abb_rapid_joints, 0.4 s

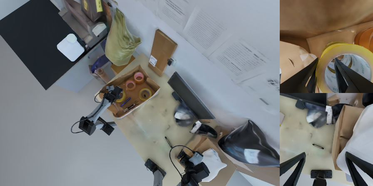R joints -13 77 99 -85 -7 -12, 273 -350 306, 47 1 -88, 3 -100 0, 98. L joints 5 86 65 -57 -18 -52, 291 390 112, 15 32 -94, 86 -50 -3, 41. Camera 265 62 1235, 16 13 -98, 61 -79 0
T_ROB_R: MoveAbsJ [-12.6,77.0,99.3,-84.8,-6.7,-12.1], vmax, fine, tool0;
T_ROB_R: g_MoveTo 98.2;
T_ROB_L: MoveAbsJ [5.4,86.5,64.8,-57.5,-17.6,-52.0], vmax, fine, tool0;
T_ROB_L: g_MoveTo 40.8;

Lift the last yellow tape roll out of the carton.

T_ROB_L: MoveAbsJ [-0.6,89.0,85.8,-74.5,-15.3,-51.2], vmax, fine, tool0;
T_ROB_L: g_MoveTo 41.7;
